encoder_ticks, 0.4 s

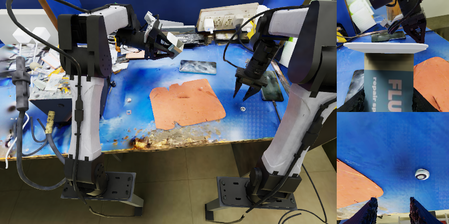R joints -5 119 89 -79 -11 14, 313 -224 57, -30 21 -93, -37 -92 -9, 34. L joints -5 141 121 -78 77 103, 442 26 153, -13 -97 -22, -98 15 -9, 37. Camera -75 1 562, 53 5 -85, 5 -100 -3
1993,3401,3060,1152,1927,2203,34,1987,3652,3424,1164,2925,3223,37

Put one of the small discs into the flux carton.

1982,3368,3019,1163,2000,2156,35,1987,3652,3424,1164,2925,3223,34
